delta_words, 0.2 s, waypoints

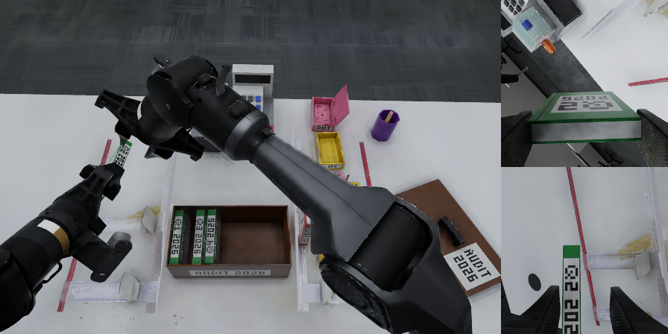R -178 451 333, -54 82 18, 80 57 -19, 35. L -229 475 262, 10 56 83, -63 68 -38, 74. Camera 692, 0 84 54, 100 0 0

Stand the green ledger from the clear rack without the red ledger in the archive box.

R left 8 up 3 away 3 tipleft 2 open 1 L left 1 ccw 1 close 11
